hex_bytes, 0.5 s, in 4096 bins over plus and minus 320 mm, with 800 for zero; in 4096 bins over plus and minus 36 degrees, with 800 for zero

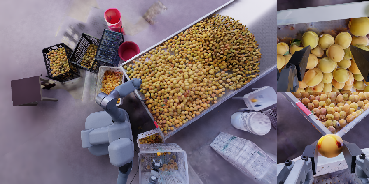R 214 1204 -489, 33 59 73, 94 -29 -19, 36. L 1 1313 209, 7 100 5, -44 -1 90, 63. Camera 1417, 1 99 11, 100 -1 0

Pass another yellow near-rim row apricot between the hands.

5AD83B68171D609917B2883C9398537109027645EA
